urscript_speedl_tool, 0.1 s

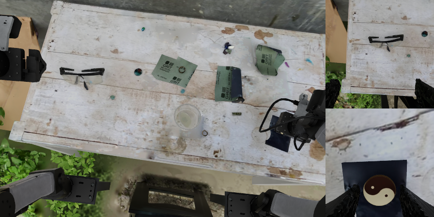R 429 788 184, 10 97 21, 91 -1 -41, 52. L -321 503 267, 4 89 45, 100 0 -9, 94. Camera 806, 1 95 30, 100 -1 0

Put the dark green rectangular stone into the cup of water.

speedl(in_tool([0.059, -0.035, -0.210, 0.14, -0.01, -0.45]), a=5) # right
rq_move(129) # right
speedl(in_tool([0.000, 0.000, 0.000, 0.00, 0.00, 0.00]), a=5) # left
rq_move(0) # left
